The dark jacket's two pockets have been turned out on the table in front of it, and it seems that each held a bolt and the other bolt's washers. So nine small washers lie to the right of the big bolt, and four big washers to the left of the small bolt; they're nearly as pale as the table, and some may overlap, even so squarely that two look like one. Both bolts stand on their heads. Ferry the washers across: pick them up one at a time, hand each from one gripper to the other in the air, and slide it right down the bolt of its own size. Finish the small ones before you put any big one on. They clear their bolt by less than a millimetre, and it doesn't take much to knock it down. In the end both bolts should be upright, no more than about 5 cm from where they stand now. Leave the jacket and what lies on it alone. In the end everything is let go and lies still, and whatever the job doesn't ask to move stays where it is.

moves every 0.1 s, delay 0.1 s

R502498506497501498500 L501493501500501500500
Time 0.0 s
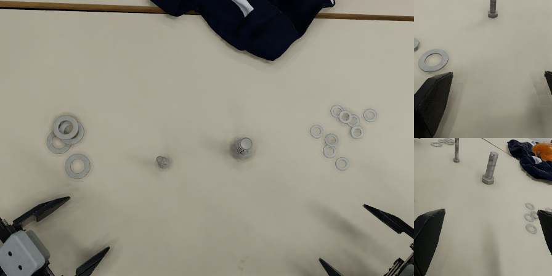C583 R542656240425521562560485578082e570635168 L458668242571542556564496423082e437639172

R505497513494502495500 L501486501500502501500
R509497524489503492500 L507474505499503501500
R513498533486505490500 L511466508499504502500
R515501537484506489500 L518465513499504502500
R516504536482506489500 L521468515499504501500
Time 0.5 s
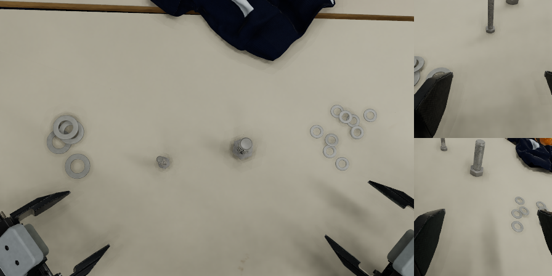C583 R545655250431539560561488578082e575632176 L461658245572545553560498420082e434637175

R516506534483506490500 L523474517499503501500
R515510528483507491500 L523482514498503501500
R513508522487506493500 L518488511498503501500
R511507518488505493500 L515492509497502501500
R510507516489504493500 L512495508498502501500
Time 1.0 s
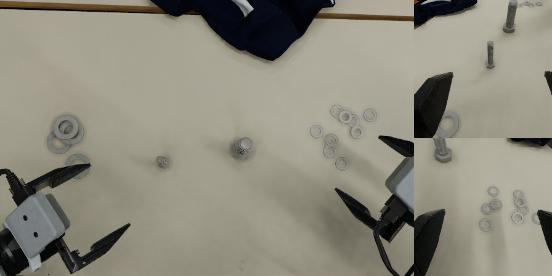C583 R549657264442561553565495576082e581628194 L470649253574546549555498417082e430635186

R510505514490504493500 L511496507498502502500
R509505511492504494500 L509497506
R507502507495503496500 L505498504
R507501507495503495500 L504499503499501501500
R507499509494503494500 L504499504500502501500
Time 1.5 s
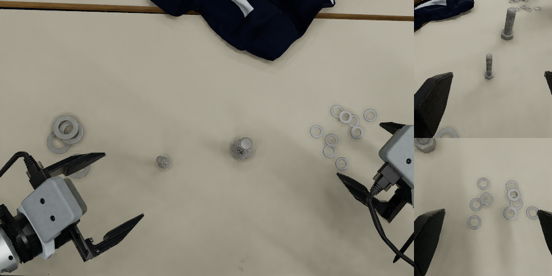C583 R550660267447570548567499574082e580626202 L473648254575548546554497416082e430635191

R507500510492504492500 L505498506500503502500
R507500508493504493500 L503499505
R508502505491504493500 L502501504499502502500
R508501506492504492500 L501502504
R507499505495503494500 L500501504
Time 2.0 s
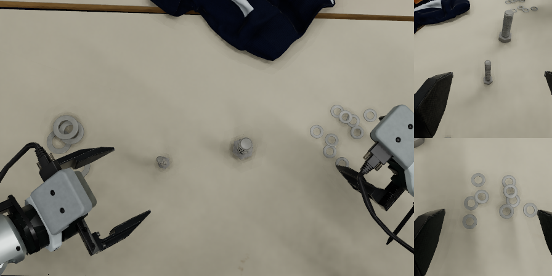C583 R550661269456581540569502572082e579623209 L476648256576549543550497414082e430634194

R507500502497503496500 L498500503
R506497503 L498499503
R505494505 L498498503
R504493506503501499500 L498498503
R504493506503501499500 L498499502
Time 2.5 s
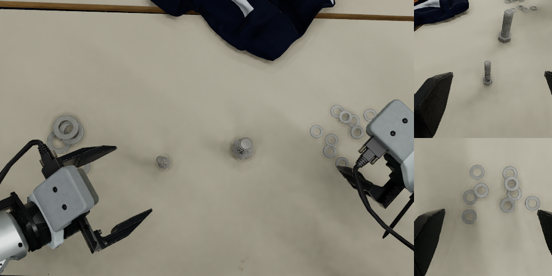C583 R551662269458583537570503571082e579622211 L476648256576549543550497414082e430634195

R503494506 L498499502
R502495505 L499499501
R501497502
hold
hold
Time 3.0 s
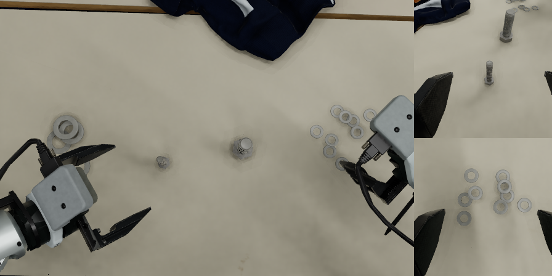C583 R552660270459582540571501571082e578622212 L475648257576549543551498414082e430634195

hold
hold
R488505504500497500500
R478509508500494500500
R475512510499494499500
R483511506499496499500
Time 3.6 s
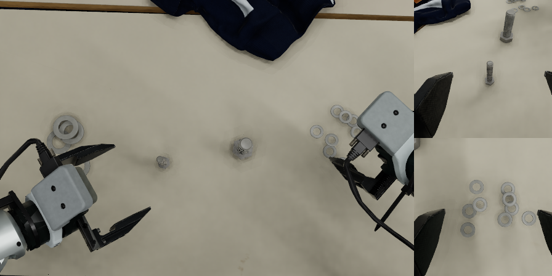C583 R545662272456581538567501574082e576623214 L475647257576549543551498414082e430634195

R488512504499494499460
R489512504499492499460
R488511505499491500460
R490510503499493500476
R492509502499494500488
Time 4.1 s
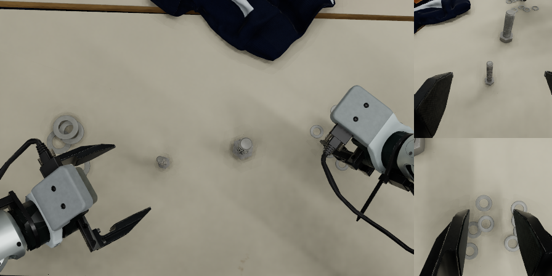C583 R541666274454582533559501581027e573625218 L475647257576549543551498414082e430634195

R492506502500495500500
R493507502500493500500
R494508501500492500500
R495508501500491500500
R495505501500494500500
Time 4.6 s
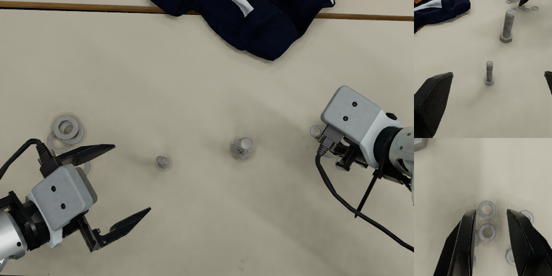C583 R539669275451582529552501586025e572625219 L475647257576549543551498414082e430634195

R496503501500497500500
R496501500
R497501500
R497500500
R497500500
R498500500
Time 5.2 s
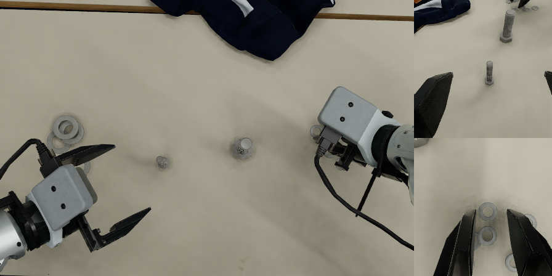C583 R539670275450582528550501586025e572625219 L475647257576549543551498414082e430634195

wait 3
R500503499
R500506498
R501507498
R502508497
R502506498
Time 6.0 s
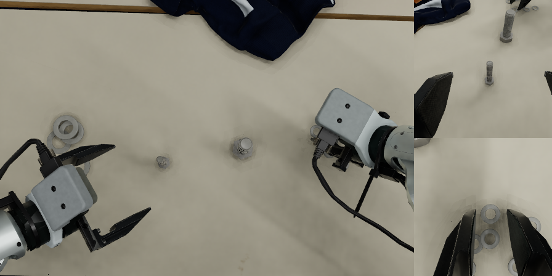C583 R538671274450582528550501587025e571626219 L475648257576549543551498414082e430634195

R501505498
R501505499
R501505498
R501504498
R501504498
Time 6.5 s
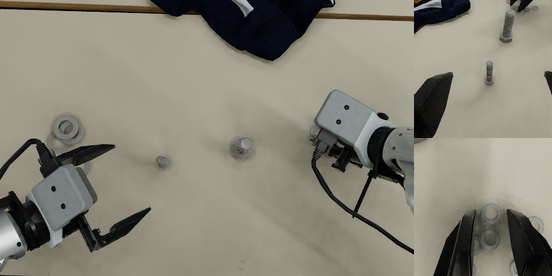C583 R538672274450582528550501587025e571627219 L475648257576549543551498414082e430634195

R501504499
R501504499
R502503499
R501503498
R501503498
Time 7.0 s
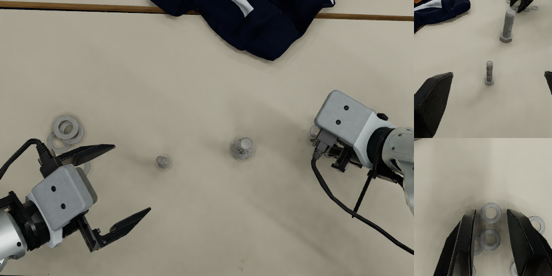C583 R539673274450582528550501587025e571627219 L475648257576549543551498414082e430634195

R501503499
R501503499
R500500500
hold
hold
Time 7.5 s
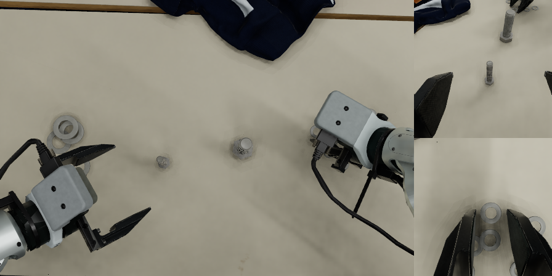C583 R539673274450582528550501587025e571627219 L475648257576549543551498414082e430634195

hold
R501501499 L502498502498501499500
R501503499 L504495503496501496500
R501503499 L506494505493502493500
R501502499 L507495504489502489500
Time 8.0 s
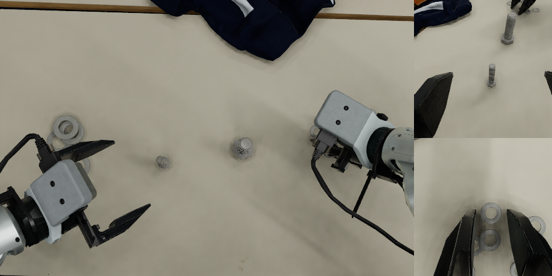C583 R539673275450582528550501587025e571627219 L476646258577549542550495414082e430634198

R501502498500500500475 L509494505488502488460
R501502498500500500475 L509495505487502487460
R499500499499499500482 L509495504488503487468
R499498500499500500482 L509495504487503487487
R499495500499500500482 L510494504488503487500
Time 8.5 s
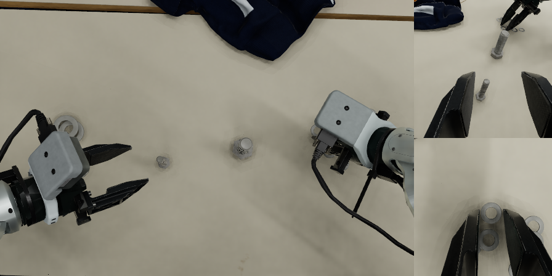C583 R539673275450582528550500587018e571627219 L479643261586540532545473415036e432634204

R498493501 L510493505488502487500
R498488501 L510494504488502487500
R498484503 L510493504488503487500
R497475503505498504490 L511493504488503487500
R495468503508496508490 L511492504489503487500
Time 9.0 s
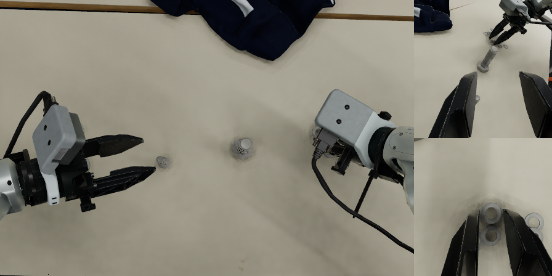C583 R539670274451583527550501587018e572626218 L482641264593528525536452420035e435634210

R492461501513494513490 L511492504489503487500
R489459499516493516490 L511492504489503486500
R486458497518492518490 L511492504488503486500
R483455498519492519490 L512492503488503487500
R481456497519492519490 L512491503489504487500
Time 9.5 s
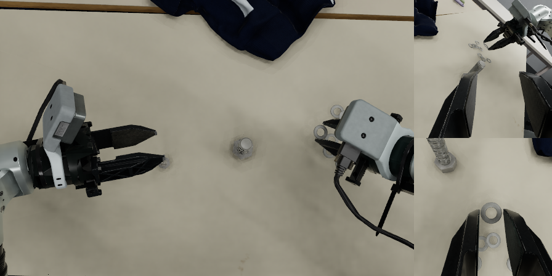C583 R535655272430562536542496591018e576626211 L486638266597512519522433429035e439634215

R480457495519492518490 L512491503489504487500
R478459494519492518490 L512491503489504487500
R476461493519492518490 L513491503489503487500
R474464493519493518490 L513491502489503487500
R473466493519493518490 L514490501489504486500
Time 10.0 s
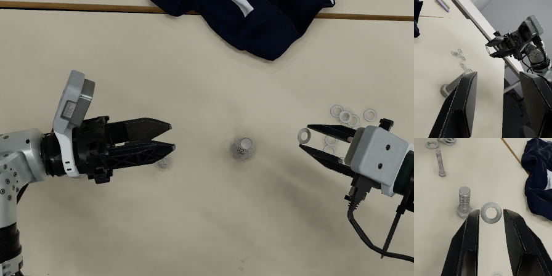C583 R526643268414535538536486592018e576631206 L490637268599499516509421440035e443634219

R472468493518493518490 L513489501490503486500
R471471493518493518490 L514489501490503486500
R471476495517493516490 L513490501491503487500
R474483497515494513490 L511491501492503489500
R478489499512495510490 L510491500494503491500
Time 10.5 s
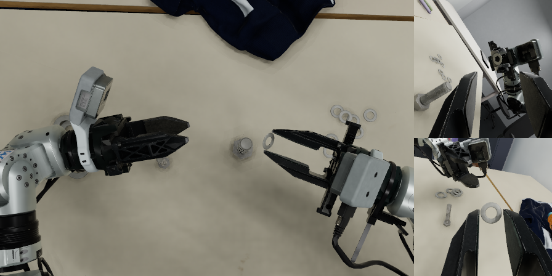C583 R514633266406503534532475591018e570639206 L494635269597483515493412452035e447635221

R481492500511495510490 L509491499495503491500
R484494500511495510490 L509491498495503491500
R487496501510495509490 L508492498495503491500
R489496500509496507490 L508492498496503492500
R490497500509495508490 L507493498495503492500
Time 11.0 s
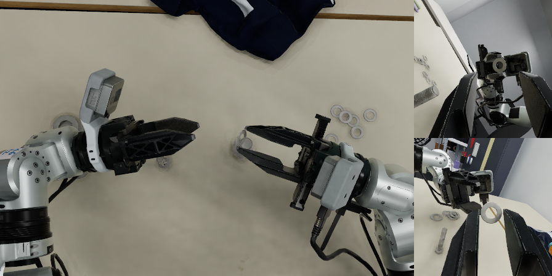C583 R507631267405485528532468589018e561643209 L496634269595475516483410460035e450636222

R491498500511495510490 L507492498495503491500
R491498500511494511490 L507492498494503490500
R494499500511495511490 L506493498495503490500
R497497500511496511490 L505493498495503491500
R499496500508497508490 L505494498497502494500
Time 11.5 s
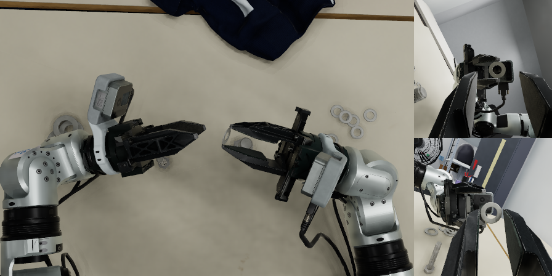C583 R504632267408466518531461587018e553645213 L497634269592465517471409469035e452637223

R500496499505499504490 L505494498499502496500
R500496499 L504494498500502497500
R499495498 L505495498501502498500
R499495498 L505495498501502498500
R498494498 L505495498
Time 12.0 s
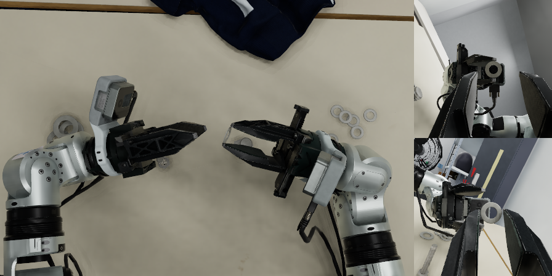C583 R505632267408464517532460586018e551645215 L497634269591463517469410470035e452637223

R498495498 L504495499
R498497499 L502496499
R498498499 L501498500
hold
hold
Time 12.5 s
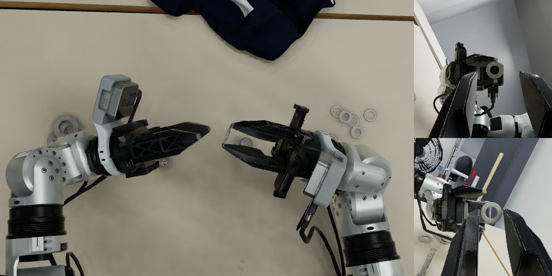C583 R504631267408463516532459585018e551645215 L498632268591462516468410469035e453637223

hold
hold
L503500500
L507498500
L509497499
L509496499
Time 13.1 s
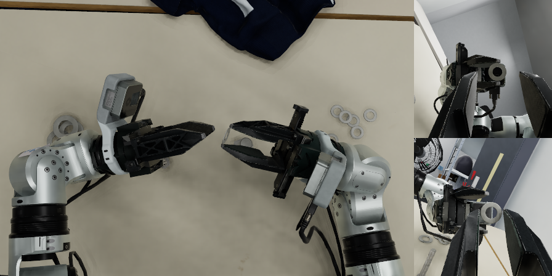C583 R504631267408463516532459585018e551645215 L500632268591463516468410469035e454637223

L506497499
L505497499
L506498498
L505498498
L503498498
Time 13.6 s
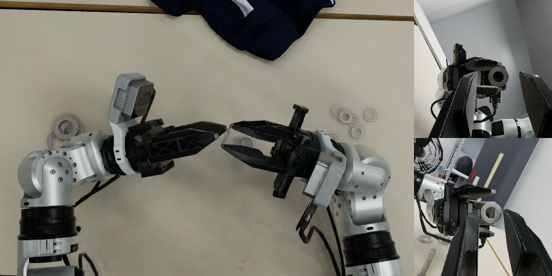C583 R504631267408463516532459585018e551645215 L503631268591462516468410469035e455638222

L503498497
L503499497
L502498498
hold
hold
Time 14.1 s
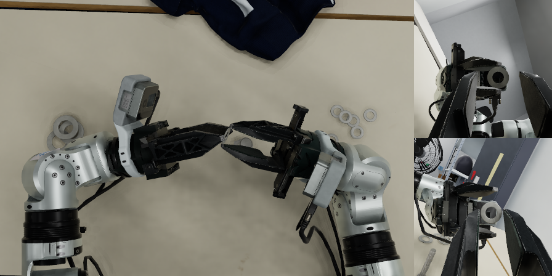C583 R504631267408463516532459585018e551645215 L504631268591463516469410469035e456639222

hold
hold
L500500499500500500464
L500500499500500500464
L500500499500500500479
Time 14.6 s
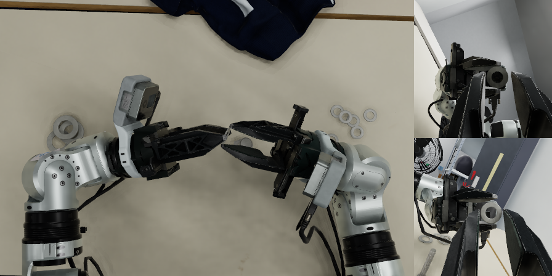C583 R504631267408463516532459585018e551645215 L504631268591462516468410469019e456639222

L500500500500500500482
L500500500500500500482
L500501500500500500482
R501500500500500500514
R502500500500500500508
R508500497497501497505 L496502501503499503490
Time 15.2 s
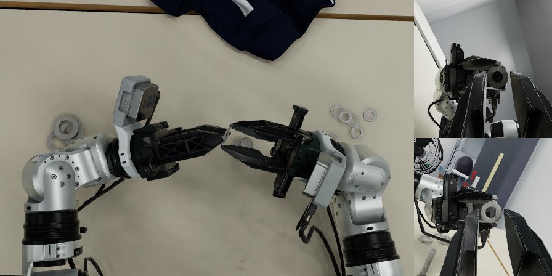C583 R504631267408463516531459586026e554645213 L504630267591462516468411469018e455639221

R514499495494503494500 L492503503506498506490
R524501494490505490500 L485507503511496510490
R529503494487505487500 L481507503515495513490
R533506498486506486500 L479509501517495514490
R536506503486508487500 L478511499517495515490
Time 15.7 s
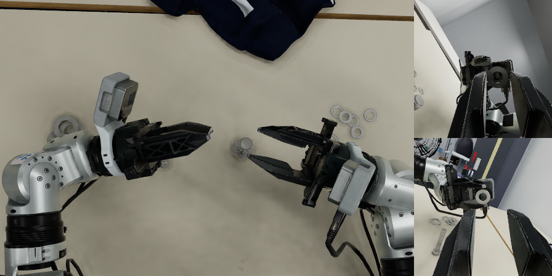C583 R516633265405485527531467589026e564642207 L497633268595474516484413453018e450638219

R535511506486508487500 L479513496517495514490
R537513508486509486500 L478512496518494515490
R536516510486509487500 L479512495518494514490
R536517511486510487500 L479511495518494515490
R534520512485510487500 L479512495518494514490
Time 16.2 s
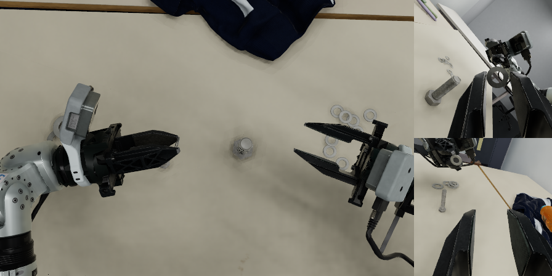C583 R529640269408512537534478591026e573635205 L488640264598491519506425434018e443639213

R535522513485510485500 L478512495518493515490
R534523514486509485500 L479513496519493515490
R532526513485509485500 L480512496519494515490
R531529513485509485500 L480514496519493515490
R530531512484509484500 L480515495519493515490
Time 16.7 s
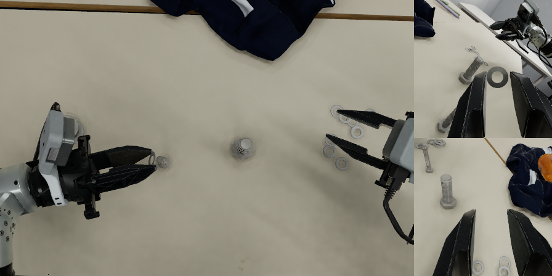C583 R540651275419540542541489591026e575630209 L480647260596506526526445420018e438641204

R527531511485509485500 L483515497519493515490
R524528509487508486500 L485514499517494514490
R520523507490507489500 L488511500514495511490
R517519505491507489500 L490511501512495510490
R513516504491507490500 L492510502511495510490
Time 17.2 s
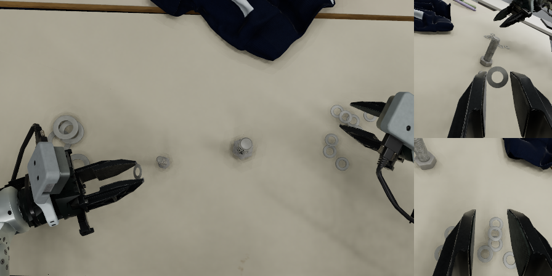C583 R546661278430560540546495589026e575628214 L477652259593515534537465414018e437642197

R511513503492506491500 L494509502510495509490
R510509503494505493500 L495507502509496508490
R508506502496504496500 L495505502506497506490
R507506503495505494500 L496505502508496507490
R507506503493506491500 L497506502509495509490
